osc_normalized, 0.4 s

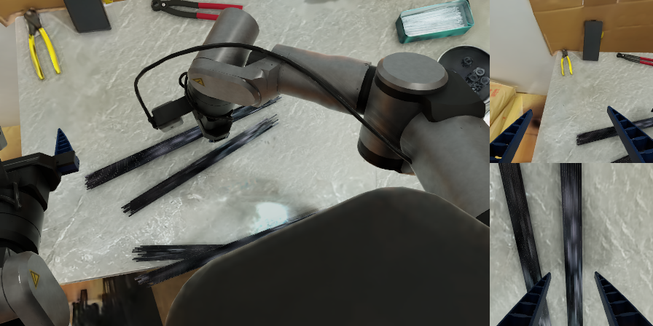R 426 -40 28, -1 21 -98, 100 3 0, 59. L 439 235 232, 81 -8 -58, -12 -99 -3, 101. Camera 144 -4 877, 20 -9 -97, -40 -92 0

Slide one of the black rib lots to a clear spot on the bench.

[0.016, -0.001, -0.050, 0.000, 0.000, 0.000, -0.15, 0.000, 0.000, 0.000, 0.000, 0.000, 0.000, -1.00]
